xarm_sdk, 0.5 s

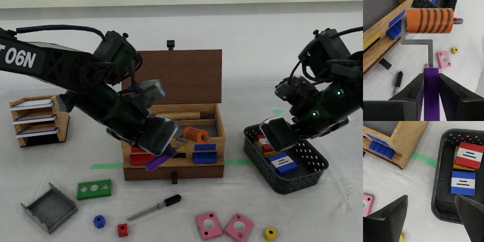R 329 -204 154, 38 26 -89, 44 -89 -8, 56. L 295 38 172, 4 -66 -75, -75 -52 41, 16. Camera -105 30 561, 78 -4 -62, -5 -100 0
right.set_servo_cartesian([329.4, -204.2, 153.8, -175.0, -27.0, 24.0])
right.set_gripper_position(575)
left.set_servo_cartesian([295.3, 37.7, 172.4, 151.1, -30.9, -39.2])
left.set_gripper_position(164)

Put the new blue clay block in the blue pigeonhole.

right.set_servo_cartesian([376.6, -256.6, 123.0, -180.5, -19.8, 14.6])
right.set_gripper_position(635)
left.set_servo_cartesian([409.4, 63.2, 162.2, 174.0, -30.4, -79.4])
left.set_gripper_position(9)
